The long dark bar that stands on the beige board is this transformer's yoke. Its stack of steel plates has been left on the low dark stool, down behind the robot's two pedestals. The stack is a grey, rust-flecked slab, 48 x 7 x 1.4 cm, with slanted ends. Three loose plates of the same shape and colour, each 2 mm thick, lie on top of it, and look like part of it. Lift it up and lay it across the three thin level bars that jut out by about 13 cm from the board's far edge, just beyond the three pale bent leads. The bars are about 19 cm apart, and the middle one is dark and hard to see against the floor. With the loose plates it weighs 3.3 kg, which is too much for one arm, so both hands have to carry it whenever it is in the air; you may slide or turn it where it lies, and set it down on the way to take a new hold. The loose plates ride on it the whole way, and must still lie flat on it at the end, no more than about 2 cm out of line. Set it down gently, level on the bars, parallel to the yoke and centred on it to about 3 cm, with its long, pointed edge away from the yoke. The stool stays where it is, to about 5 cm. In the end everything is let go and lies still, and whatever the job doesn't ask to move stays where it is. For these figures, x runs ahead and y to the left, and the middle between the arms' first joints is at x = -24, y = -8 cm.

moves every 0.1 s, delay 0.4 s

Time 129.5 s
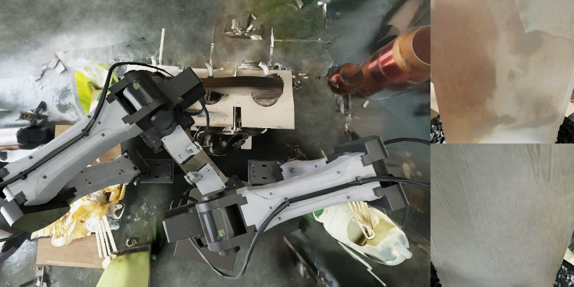C583 R508649231508600499576495564075 L473648274497600495423495437074

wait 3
R498500502 L500499504
R497499505 L498499506
R494497513499499501490 L494497513500500499490
R491495520 L491495519500499499490
R489492532500497501490 L486492529501498499490
R488489539500495501490 L484490535501497500490
R489489545500494501490 L483492539500496501490
R491489548501492501490 L483494540500495502490
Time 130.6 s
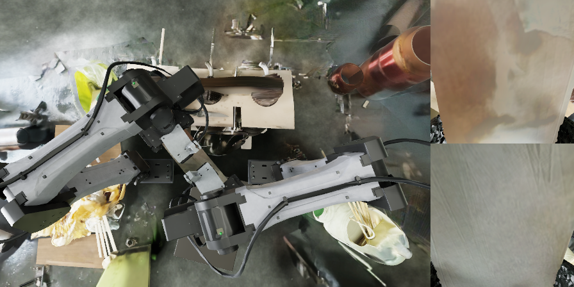C583 R507649233508600498577495564075 L472648275498600494423495437074

R493491543501491501490 L484497534499494502490
R495492544502490501490 L485499533499493502490
R497493547502489501490 L485500533499491501490
R498493545502489501490 L487501532499491501490
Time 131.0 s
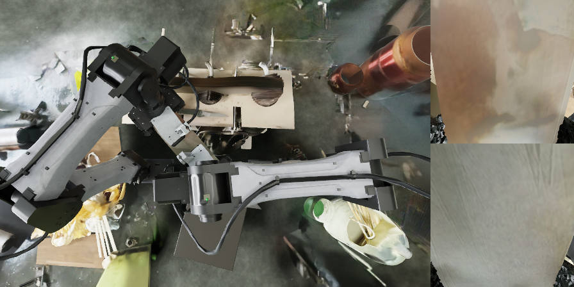C583 R503647244509600497576496565075 L468644286500600495424497435074

R500494547502488501490 L489501533500491501490
R502494549503488501490 L490501533500490501490
R503495546503488501490 L490502530499490501490
R504495548503487502490 L491503530499489501490
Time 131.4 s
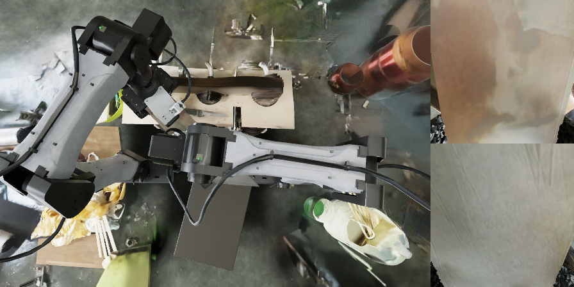C583 R501646257509600496572497570075 L464644296500600495429496430074

R504496549503486502490 L491503530499488501490
R505496547503486502490 L492504527499488501490
R506496549503485502490 L493503527499487501490
R507496550503484502490 L494503527499486501490
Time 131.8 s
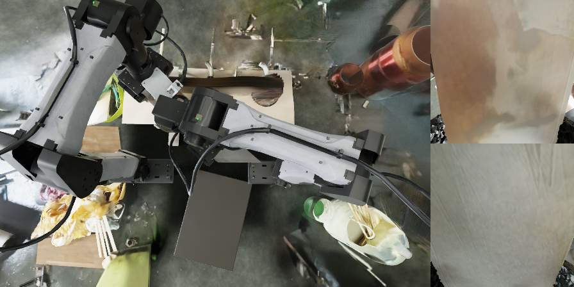C583 R502646270509599496566497575075 L462643306500600495434497425074

R507495547502485503490 L495503525499487501490
R508496548502484503490 L496503524499486501490
R509496549502483503490 L497503523499485501490
R509495548502484504490 L497503522498486501490
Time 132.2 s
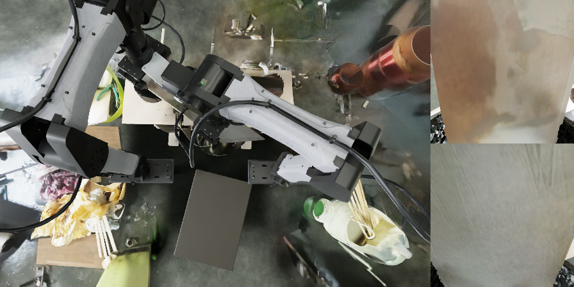C583 R505647282510599497559497581075 L461644315501600495441497419074

R509495549502483504490 L499503523498485501490
R510495549502483504490 L500503521498485501490
R510495547502483504490 L500503519498485501490
R510496548503483504490 L501503519499484501490
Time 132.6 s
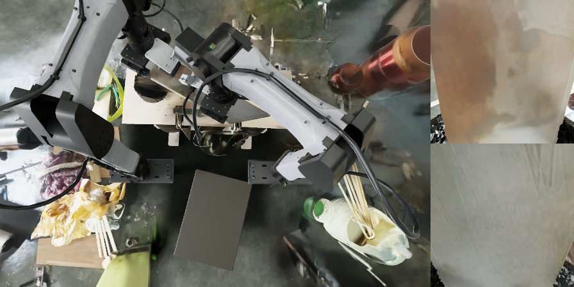C583 R509648295511599496550498587075 L461645323501600495451496413074

R511496548503483504490 L502503519499484501490
R511495547503483504490 L502503518499484501490
R512496548504483504490 L504504519500484501490
R513496548504483504490 L506504520501484501490
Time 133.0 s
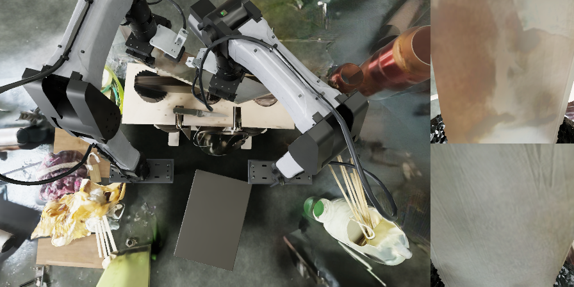C583 R513648309511599497539499592075 L463646331502600495461496408074

R513496546504484504490 L507504518501484500490
R514496547505484503490 L509504519503484500490
R514496548507484503490 L510505521504484500490
R515496547507485503490 L511505522505485500490
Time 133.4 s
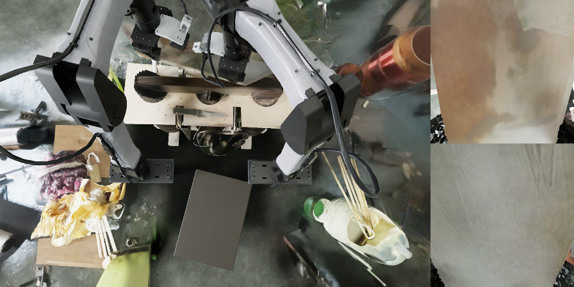C583 R517650322510599498527499596075 L464647337502600495473496404074

R515497550509485503490 L513505526506486500490
R515497553510485503490 L514506528508485500490
R514497552511485502490 L513506528508486500490
R513499554511486502490 L512508531509486501490
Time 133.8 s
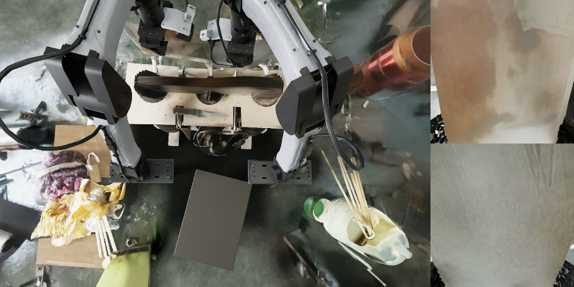C583 R521651334509600500513499599075 L467648342502600496487496401074

R512501555511487503490 L512509534509487501490
R511501553511488503490 L511510535509488501490
R505509542508494502490 L504518535506494501490
R500516530504500502490 L497525534502500501490
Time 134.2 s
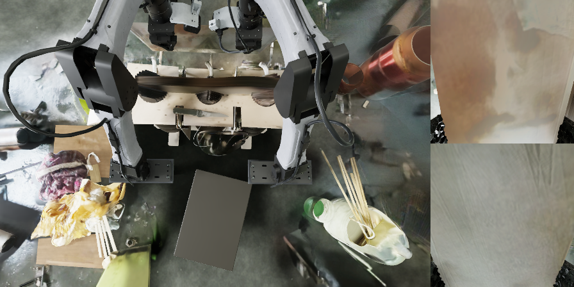C583 R525654346508600503501497600075 L470651348503600498499498400074

R496515522503502502490 L494523530501503501490
R493517512502504502490 L491525523499504501490
R492517504501504502490 L489526515499504501490
R493514500501504501490 L489523510499504500490
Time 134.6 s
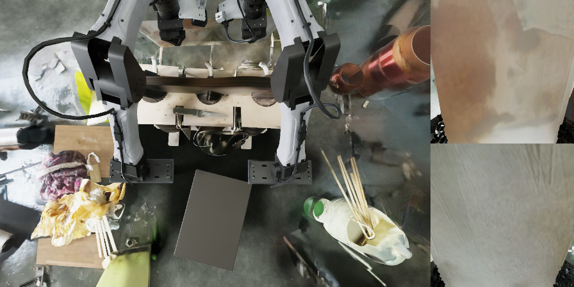C583 R528660358507600505495495600075 L474657355503600500505500400074

R493515499502504502490 L489524507499503501490
R494516500502503502490 L490525505
R495517500 L492526504500501501490
R497510501 L493520502
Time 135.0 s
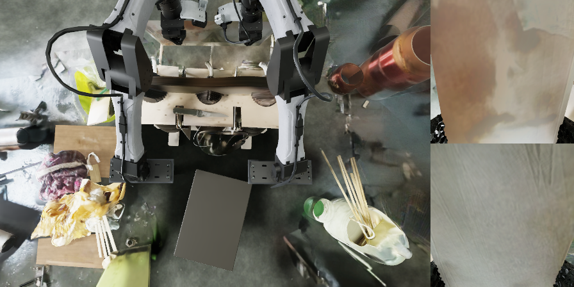C583 R528670360508600501500499600075 L473667361503600496500496400074

R498507502 L493517502
R498505503503500501490 L493515503
R498504503503499501490 L493514502
R498505502 L493514501500499501490
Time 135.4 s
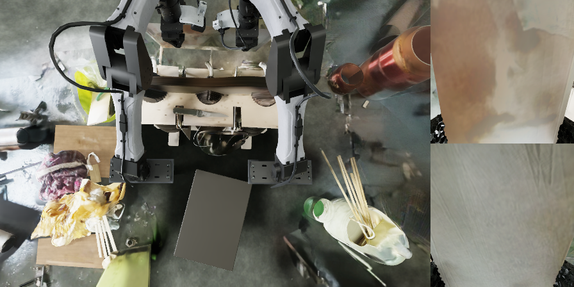C583 R527676359507600499504500600075 L472673362502600495496495400074

R497508501 L493515500
R497510501 L493516499
R498512500 L492517499499498503490
R498511499 L493515498499498503490
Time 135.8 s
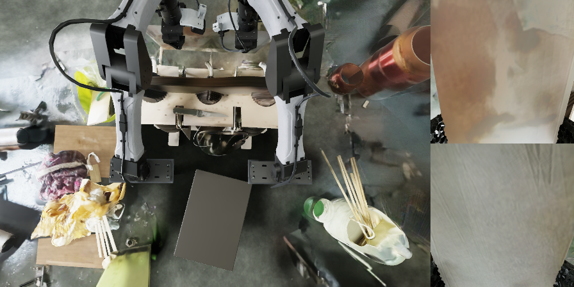C583 R527678359508600500505500600075 L472676362504600495495496400074

R498510499 L493513497499498503490
R498511499 L493513497499498503490
R498511499 L493513497499497503490
R498511499 L493513497499497503490
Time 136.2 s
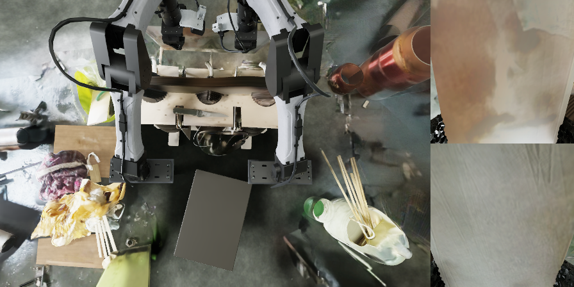C583 R527679360508600501505499600075 L472678363505600496494496400074

R497510499 L493513497498497503490
R498510499 L493513496498497503490
R498510499 L493512496498497503490
R498510499 L493512495497496503490
R498509499 L493512495497497503490
R499509499 L493512496497497503490
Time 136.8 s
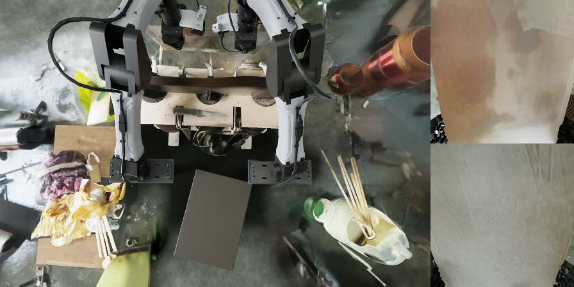C583 R527679359508600502506498600075 L472678363505600497493498400074

R499509499 L494512496497497503490
R499509499 L495512496496498503490
R499509499 L496511496496498502490
R499509499 L496511496496498502490
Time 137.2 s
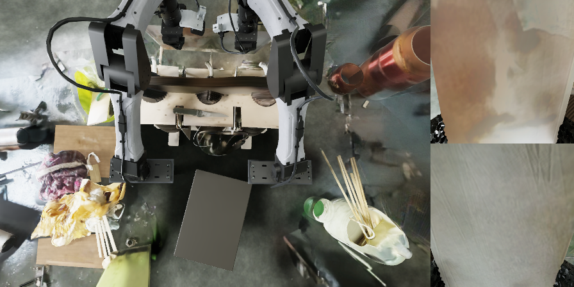C583 R527679359507600503506497600075 L472678363505600498494499400074

R499509499 L497511496496498502490
R499509499 L498511496496498502490
R499509499 L498511496497498502490
R499509499 L497510496497498502490
R499509499 L497510496497498502490
R499509499 L497510496497498502490
R499509499 L498510496497499502490
R499509499 L497509496497499502490
R499509499 L497509496497498502490
R499509499 L497509497497498501490
R499509499 L497509496497499502490
R499509499 L498509496497499502490
R499509499 L498509496497499501490
R499509499498499500521 L497509496497499502520
R499509499498499500521 L497509496497499502520
R500508498498499499516 L499507497497500501516
R505507493496500497500 L503493501501503497500
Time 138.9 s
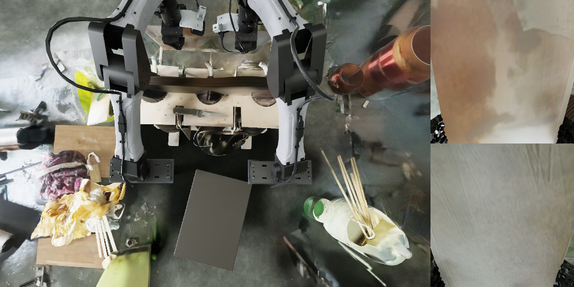C583 R527679360506600503505497600075 L472678363505600498494499400074

R506507491495500496500 L505481504504504496500
R506506491495500496500 L506480504504504496500
R506505491496500496500 L507481504504504496500
R507501492497500497500 L508481505504504496500
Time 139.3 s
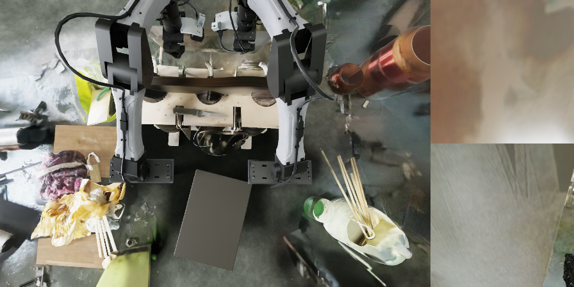C583 R525680362503600507504493600094 L470685361499600492499492400093

R507498494498500497500 L508481505504503496500
R506496496 L507480505504502496500
R505491498 L506478503503502496500
R505488499 L506475503503502496500
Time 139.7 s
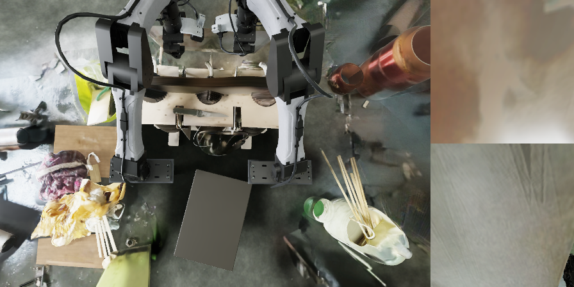C583 R525682361504600504504496600094 L470685361499600492498492400093

R504481500 L506470503503502496500
R504475502 L505466502503502497500
R503467505 L505462501502502497500
R503463505503501499500 L504460499502502497500
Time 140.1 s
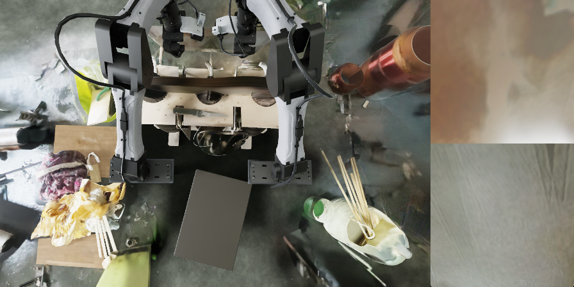C583 R525682359504600501504499600094 L470684362499600493498493400093

R503462502 L504460497501502497500
R504463499 L504464492499502497500
R505467495 L504468490499502498500
R505469494 L504474487499502498500
